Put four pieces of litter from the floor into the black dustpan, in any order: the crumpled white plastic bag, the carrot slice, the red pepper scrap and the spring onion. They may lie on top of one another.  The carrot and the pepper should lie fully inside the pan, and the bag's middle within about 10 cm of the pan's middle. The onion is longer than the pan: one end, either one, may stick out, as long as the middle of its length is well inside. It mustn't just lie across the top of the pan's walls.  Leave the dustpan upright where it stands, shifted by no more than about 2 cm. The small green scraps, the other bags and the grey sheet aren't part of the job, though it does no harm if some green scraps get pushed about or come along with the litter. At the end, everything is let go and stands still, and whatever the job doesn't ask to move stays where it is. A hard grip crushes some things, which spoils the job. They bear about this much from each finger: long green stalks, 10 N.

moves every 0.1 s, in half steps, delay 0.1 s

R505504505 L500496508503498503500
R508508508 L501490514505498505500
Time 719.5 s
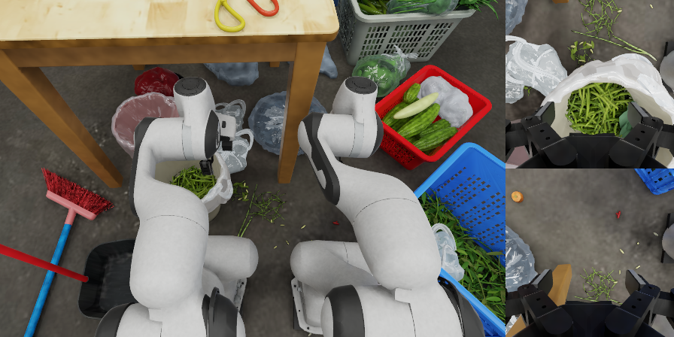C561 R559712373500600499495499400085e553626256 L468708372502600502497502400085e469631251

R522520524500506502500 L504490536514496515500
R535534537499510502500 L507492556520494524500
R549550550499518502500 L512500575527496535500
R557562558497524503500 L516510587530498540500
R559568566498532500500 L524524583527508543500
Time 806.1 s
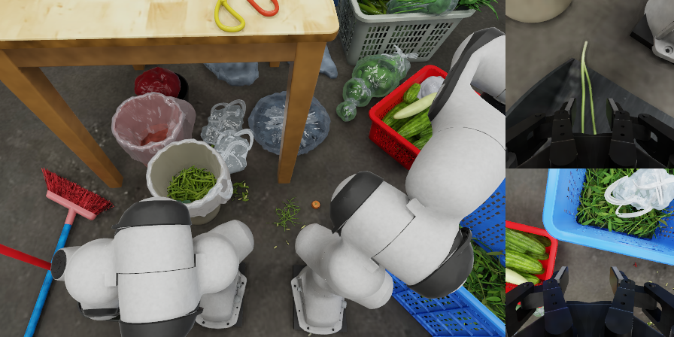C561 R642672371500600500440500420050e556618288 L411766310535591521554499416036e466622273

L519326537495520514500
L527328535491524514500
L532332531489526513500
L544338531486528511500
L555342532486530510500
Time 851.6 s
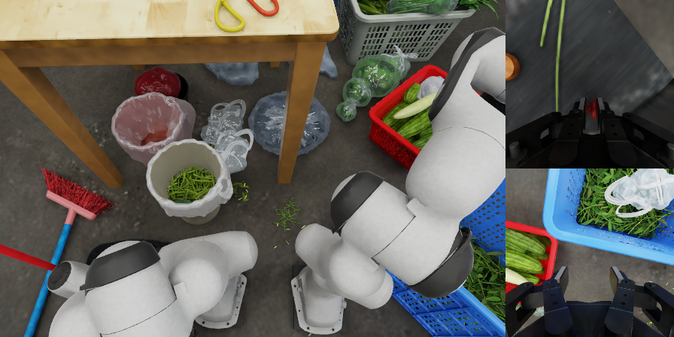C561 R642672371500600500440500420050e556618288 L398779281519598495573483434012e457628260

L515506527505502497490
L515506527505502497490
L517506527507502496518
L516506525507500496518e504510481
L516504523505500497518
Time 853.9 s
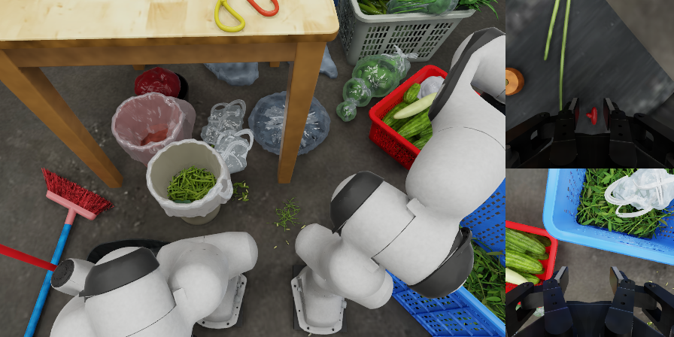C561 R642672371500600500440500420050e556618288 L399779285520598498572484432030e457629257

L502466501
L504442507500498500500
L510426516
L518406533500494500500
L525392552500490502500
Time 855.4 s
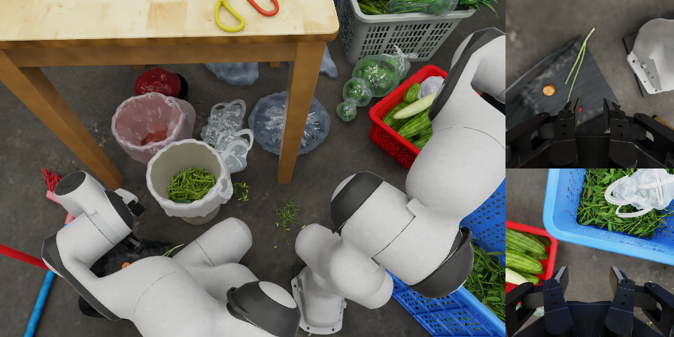C561 R642672371500600500440500420050e556618288 L413727311510598484587483454030e497640247

L564412598505482505500
L568420595507482504500
L569436591511484502500
L570446588513484501500
L572454586515486501500
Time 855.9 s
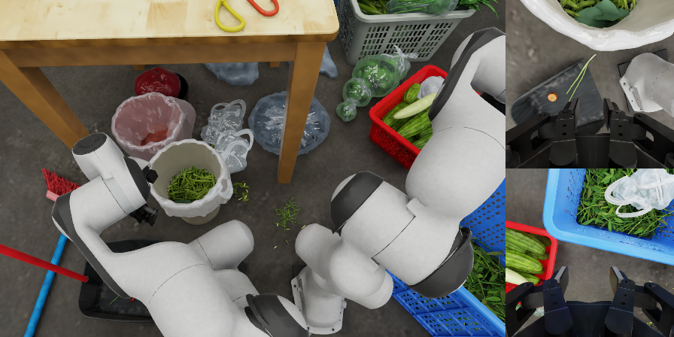C561 R642672371500600500440500420050e556618288 L423712327505599486593490465030e497642244

L559466568512490499500
L562472570512490499540
L565476573515488501540
L573476583517488502540
L556482571515492501540
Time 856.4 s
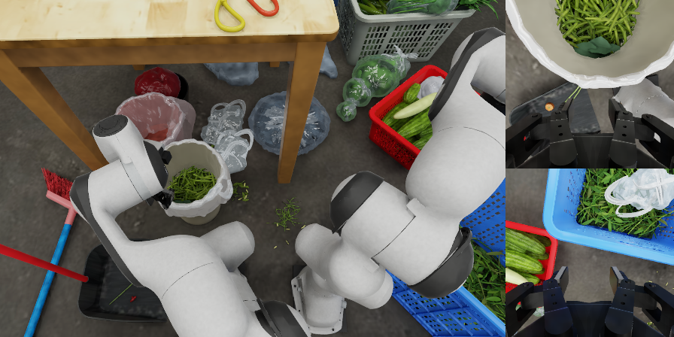C561 R642672371500600500440500420050e556618288 L432707336503600491596495473042e498644243

L555486575517494502535
L557488583517492502527
L565490594519490502518
L571492600519492502510
L573496602517492502500
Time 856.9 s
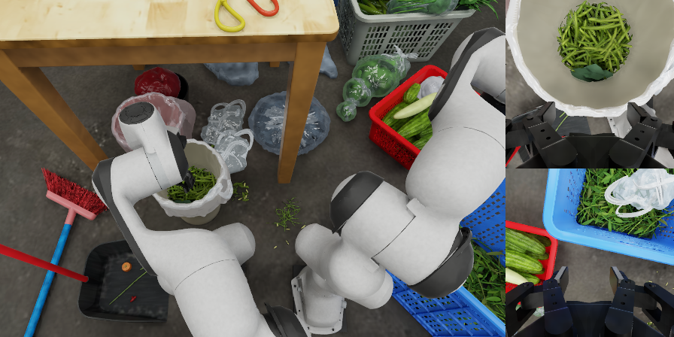C561 R642672371500600500440500420050e556618288 L442704349498600499598502481084e498644242

L571500602517492502500
L572504604515494501500
L574506604515496501500
L574506604514496499500
L578508603516500498500
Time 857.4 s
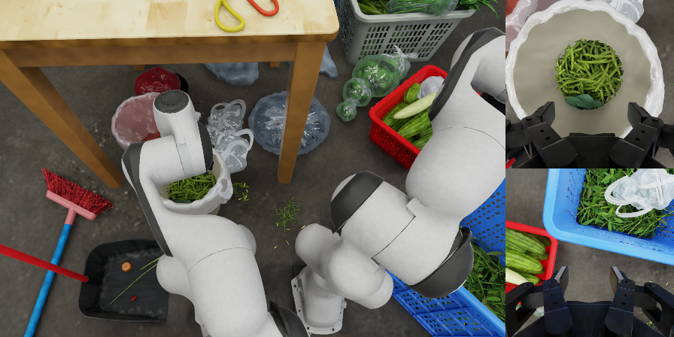C561 R642672371500600500440500420050e556618288 L452703362492599507599509487085e497642244

L580510602516502496500
L581512600516504496500
L586518595517508494500
L588524592517512494500
L591528589517516492500
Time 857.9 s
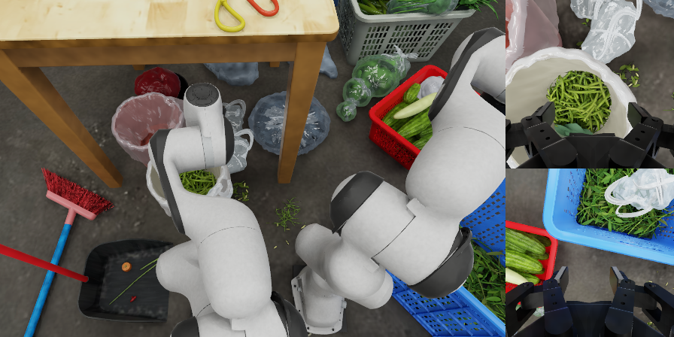C561 R642672371500600500440500420050e556618288 L464706378488598517598514488085e494637250

L590538584515520492500
L589546580513522493500
L586554576510522491500
L581564571504522493500
L574574571501522494500
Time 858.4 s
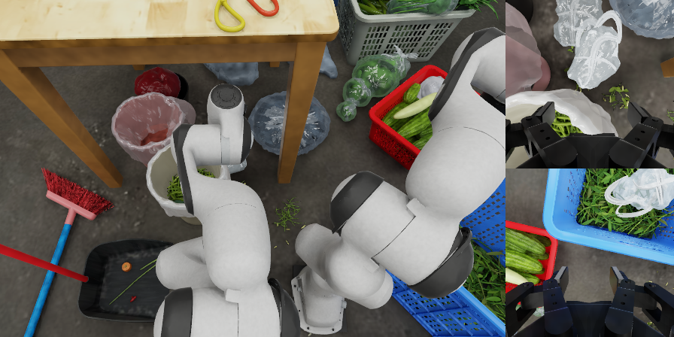C561 R642672371500600500440500420050e556618288 L477712390489596525596517478085e491631257

L570578570496522493500
L565580573490520494500
L559580576485518495500
L552580580481518496500
L543584584477514497500
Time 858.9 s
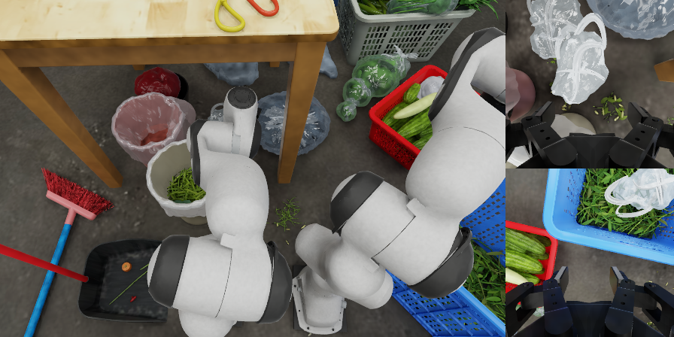C561 R642672371500600500440500420050e556618288 L486725398490597522592517466085e488623274

L539588587475510498500
L537592588475508498500
L536596584472506496500
L535598578472506494500
L533594568472504494500
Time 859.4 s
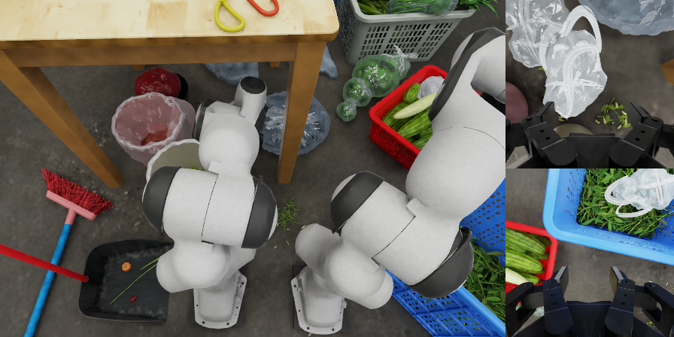C561 R642672371500600500440500420050e556618288 L489737408487599510589516458085e483618299

L530576557478502493500
L525570545482500494500
L521560536486500495500
L515554529489500496500
L514548523491500496500
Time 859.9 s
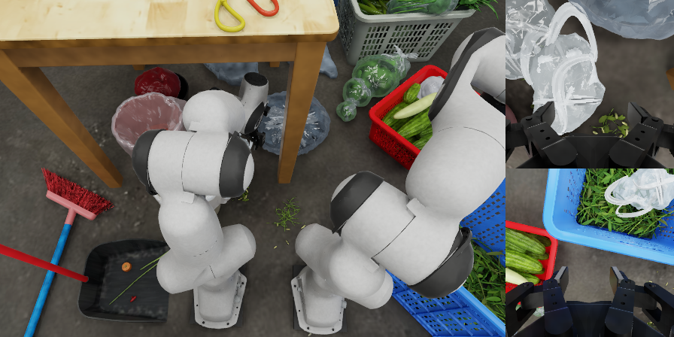C561 R642672371500600500440500420050e556618288 L491751415487599497588510455085e473622322

L511544522493500496500
L510538518493500497500
L510536518493500497500
L510534516493500497500
L512534516493500497500
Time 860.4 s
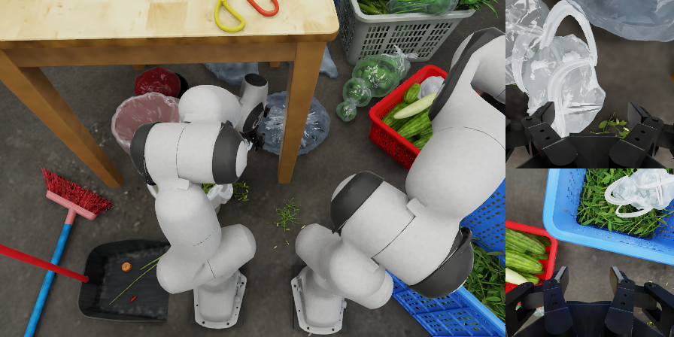C561 R642672371500600500440500420050e556618288 L491756417487599494588509454085e470624329

L512534516
L511528514
L513524511
L513518511
L512516509
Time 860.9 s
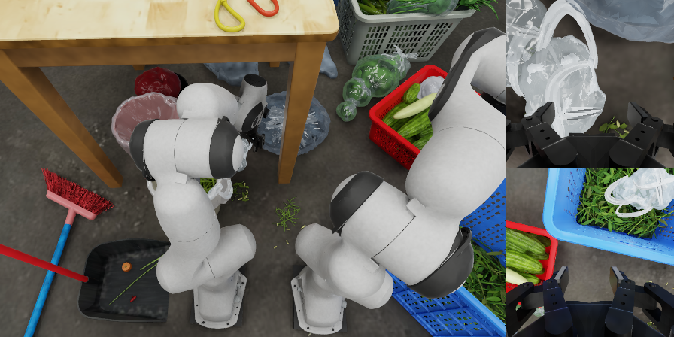C561 R642672371500600500440500420050e556618288 L491758418488599492588507454085e468626332

L511514510
L511516510
L510514508
L508512506
L505506503
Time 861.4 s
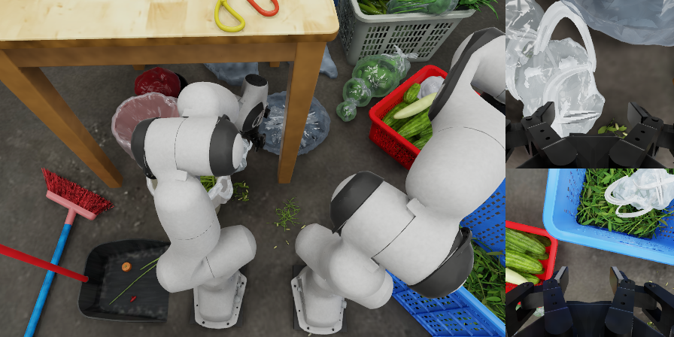C561 R642672371500600500440500420050e556618288 L492760418488599491588507454085e468627334

L500502502
hold
L498496500
L498496499
L500496498
L500496498
L500496498
L500496498
L500496498
L500496498
L500496498
L500496498
L499498496
hold
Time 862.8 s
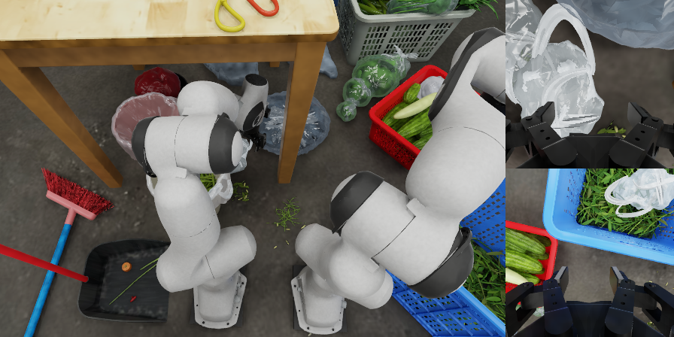C561 R642672371500600500440500420050e556618288 L493760419488599491589506454085e468627335

hold
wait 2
L495520497502500501500
L491538498
L489560498
L492578502
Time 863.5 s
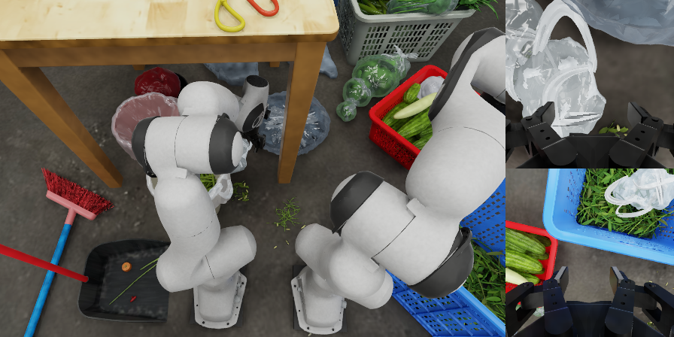C561 R642672371500600500440500420050e556618288 L492761418486599491588508453085e468628335

L497570505
L501570506
L502564508
L502558510
L504552509
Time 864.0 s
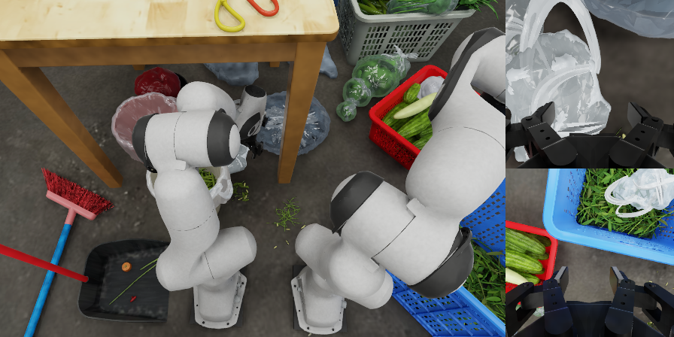C561 R642672371500600500440500420050e556618288 L490771417485599491588509453085e466631340

L504548509
L504542509
L505540511
L505538511
L505538511
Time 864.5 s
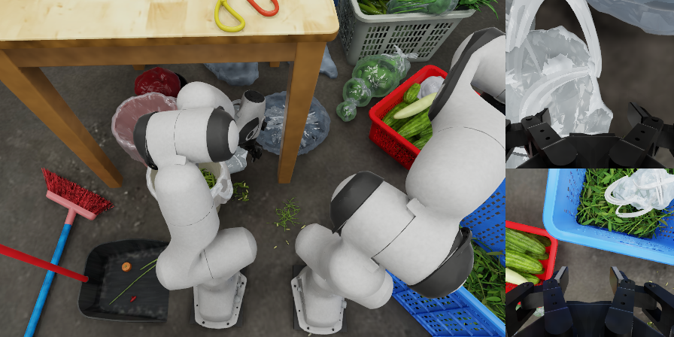C561 R642672371500600500440500420050e556618288 L489776416486599491588509453085e465633343

L505536511
L505530511
L505526513
L505520513503500497460
L506518515503500497460
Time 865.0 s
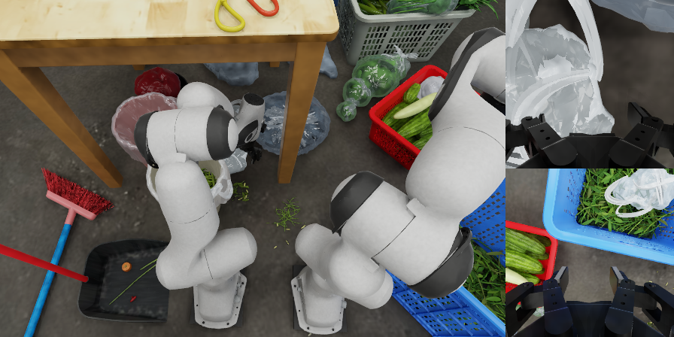C561 R642672371500600500440500420050e556618288 L489779416486599491588509453083e465634345

L508518515503498497460
L507518513503498497460
L505516511501498498460
L504512509501500498460
L502506510500500498460
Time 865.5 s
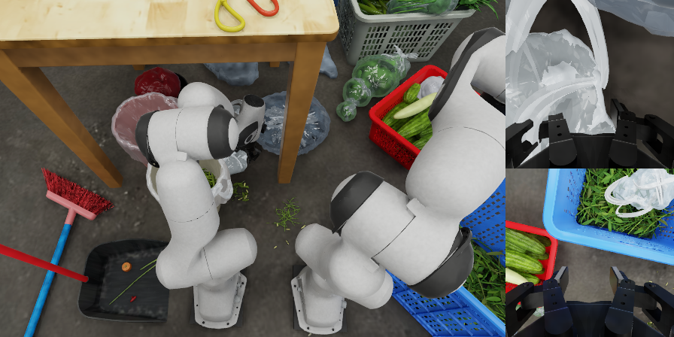C561 R642672371500600500440500420050e556618288 L489780417486599492588509454041e465635346

L503504505500500498463
L504508499500500498472
L503508495498500499477
L503508495498500499478
L503508495498500499479
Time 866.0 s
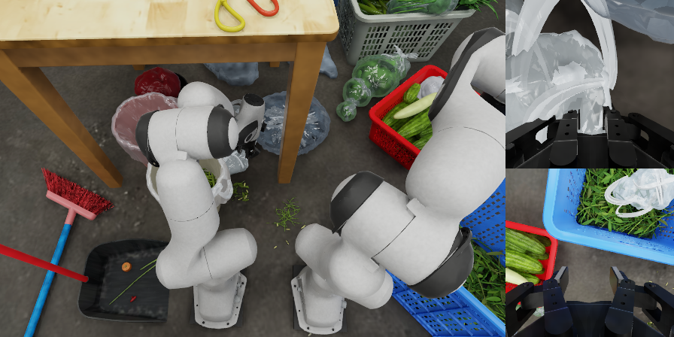C561 R642672371500600500440500420050e556618288 L489780418486599493588509454021e465635346

L503508495498500499479
L503508495
L503508495
L503508495
L503508495
L503508495
L503508495
L503508495
L503508495
L503508495
L503508495
L503506495
L503506495
L506472499500502498490
L511436502
L506394509504514501490
L496354511509528504490
L478340509515540511490
L466342502518546514490
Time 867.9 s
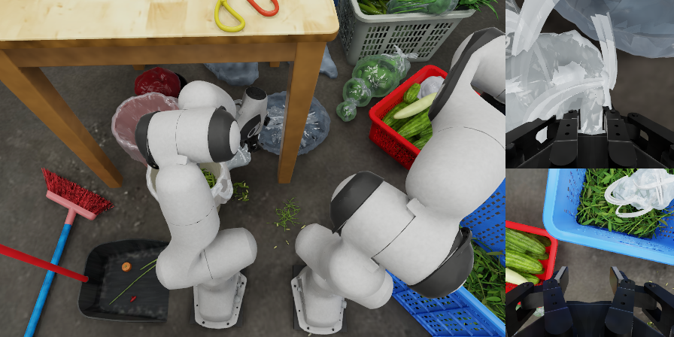C561 R642672371500600500440500420050e556618288 L492771423487599498585510449020e467632342

L456360490519548518490
L454378480517550521490
L454388480517550521490
L453394482520552522490
L449394483521550526490
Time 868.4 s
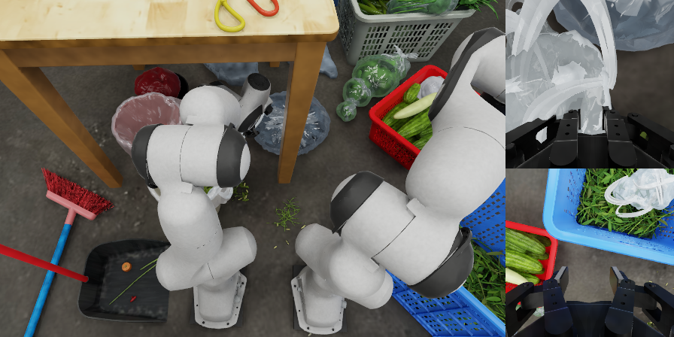C561 R642672371500600500440500420050e556618288 L489750428481597514568523431020e471623326

L447394484521550530490
L442390481522548534490
L437386478523548536490
L427374468524542540490
L416364458524538542490
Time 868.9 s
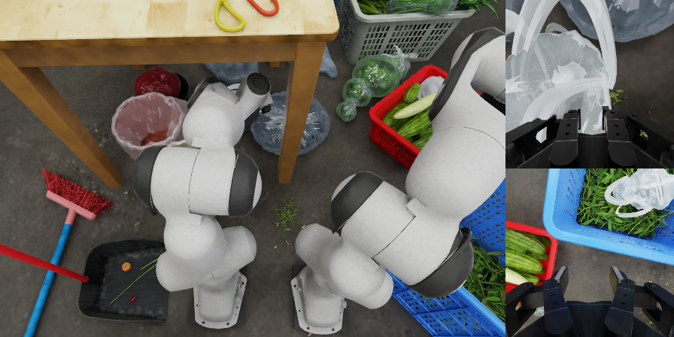C561 R642672371500600500440500420050e556618288 L483730431475590536538543418020e477619309

L409366437525520535490
L406370417524504525490
L414394399522486513490
L425416390517474502490
L448446401512476497490
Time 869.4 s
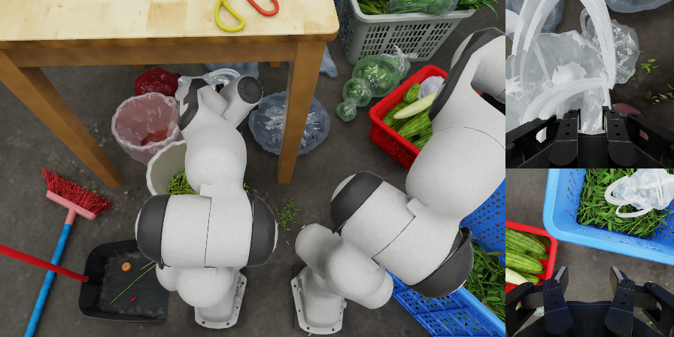C561 R642672371500600500440500420050e556618288 L469709426466579551526560424020e483619287

L451462398508470490490
L450470395505462485490
L448474391505456478490
L449476389504452474490
L453480390504450472490
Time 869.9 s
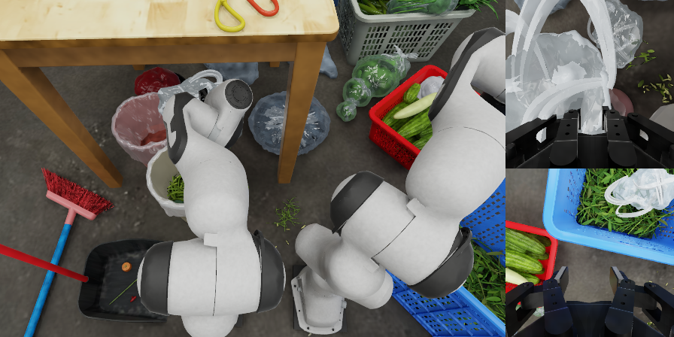C561 R642672371500600500440500420050e556618288 L460701414463580548547560435020e485623271

L458484391504450472490
L459488395503450470490
L461492396501450471490
L462494398501450469490
L462496400498450467490
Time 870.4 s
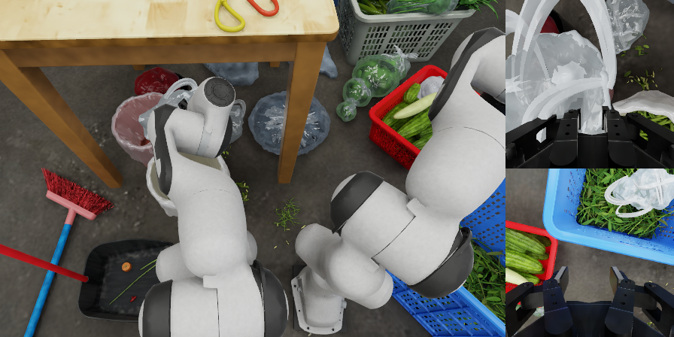C561 R642672371500600500440500420050e556618288 L451697400465585538574550455020e486628259

L460494401497452468490
L458494401496452466490
L459490403494452465490
L461486402493454463490
L462478402491458463490
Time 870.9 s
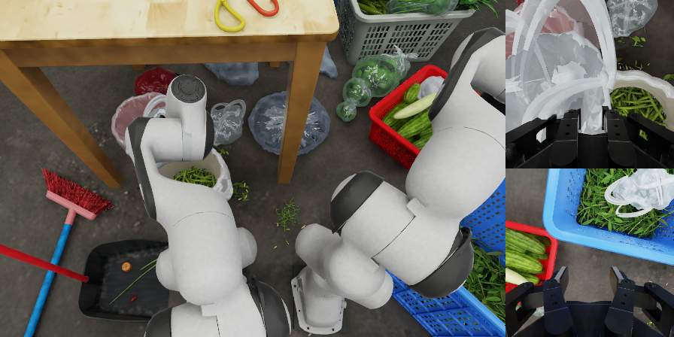C561 R642672371500600500440500420050e556618288 L442696386474593527592532479020e487632253

L464474402491460461490
L480478425495472470490
L484474424497480470490
L487472419497484468490
L494476430497488472490
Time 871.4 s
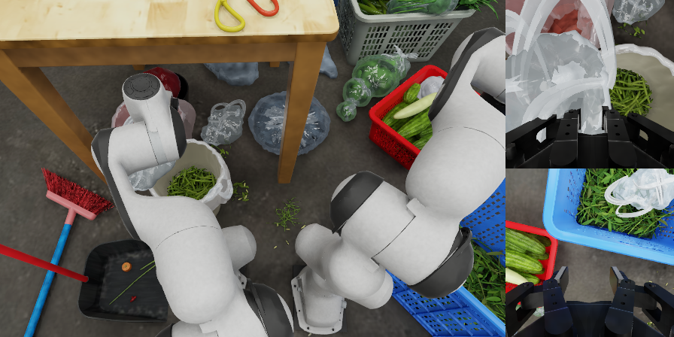C561 R642672371500600500440500420050e556618288 L434693373487597519599513499020e489634250

L490472424499492469490
L491472418501494469490
L498478431500498475490
L495488425502496475490
L495498419502494473490
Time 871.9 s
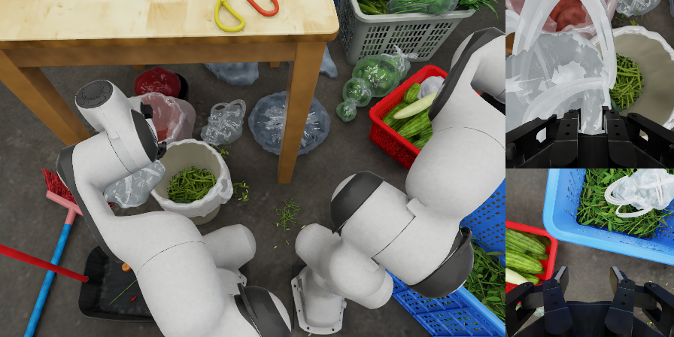C561 R642672371500600500440500420050e556618288 L427689361500599516600498509020e489636248

L492504407501492471490
L488518406500488473490
L489530410498484476490
L490540414497482480490
L491554418494480485490
